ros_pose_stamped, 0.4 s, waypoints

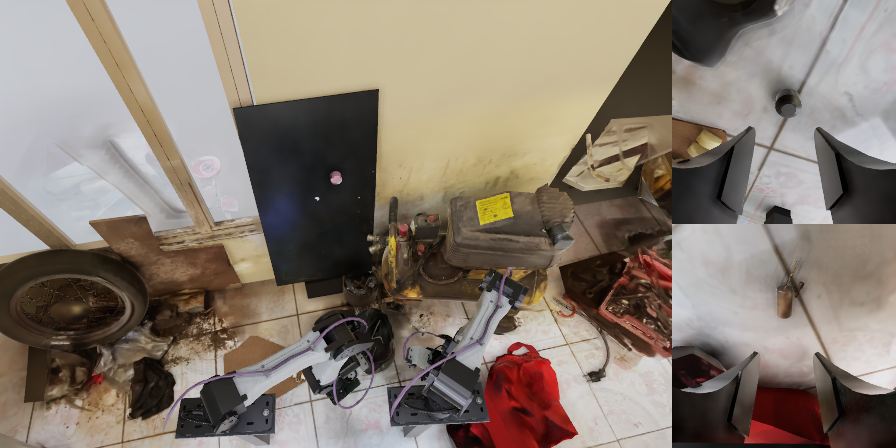R 141 -346 81, 5 17 -98, 95 -30 0, 51. L 127 -2 75, 17 -29 -94, -85 -52 0, 56. Camera -148 -25 1443, 54 -1 -84, -5 -100 -2
right_pose: {position: {x: 0.1409, y: -0.3458, z: 0.0812}, orientation: {x: -0.803, y: -0.589, z: -0.071, w: 0.054}}
right_gripper: {position: 0.0514}
left_pose: {position: {x: 0.1273, y: -0.0017, z: 0.0746}, orientation: {x: 0.860, y: -0.481, z: 0.146, w: 0.084}}
left_gripper: {position: 0.0556}

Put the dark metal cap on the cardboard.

right_pose: {position: {x: 0.1391, y: -0.3439, z: 0.0817}, orientation: {x: -0.803, y: -0.588, z: -0.071, w: 0.056}}
right_gripper: {position: 0.0505}
left_pose: {position: {x: 0.1161, y: 0.0165, z: 0.0625}, orientation: {x: 0.857, y: -0.493, z: 0.129, w: 0.071}}
left_gripper: {position: 0.0546}
